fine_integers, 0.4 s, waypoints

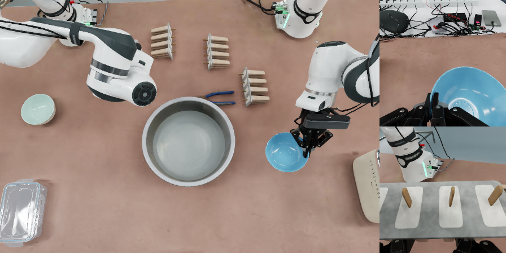R 290 -236 196, -67 -38 -63, -40 91 -13, 61. L 640 398 175, 72 -4 -70, -5 -100 1, 7. Camera 830 29 1042, -32 -2 -95, 2 100 -3
29045,-23585,19636,3996,-22482,3617,6082,64000,39784,17546,28669,-721,12132,674

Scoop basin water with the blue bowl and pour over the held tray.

36463,-15845,23263,-4476,-22797,406,2077,61798,26099,22124,29696,-3744,12734,20
